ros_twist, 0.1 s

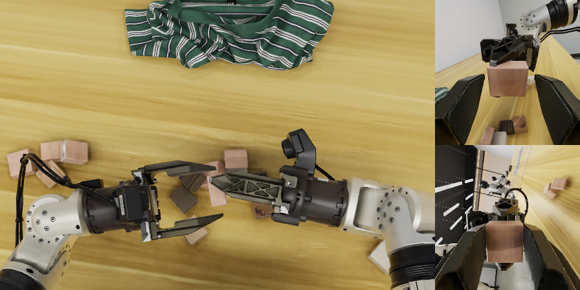R 257 3 167, 4 100 0, 25 -1 -97, 30. L 243 14 164, 28 -95 11, -93 -30 -21, 48. Camera 93 -19 774, 32 5 -95, 16 -99 0

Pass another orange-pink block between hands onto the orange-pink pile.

right_twist: {linear: {x: 0.000, y: 0.000, z: 0.000}, angular: {x: 0.00, y: 0.02, z: 0.01}}
right_gripper: {position: 0.000}
left_twist: {linear: {x: 0.000, y: 0.000, z: 0.000}, angular: {x: 0.04, y: 0.01, z: 0.03}}
left_gripper: {position: 0.006}
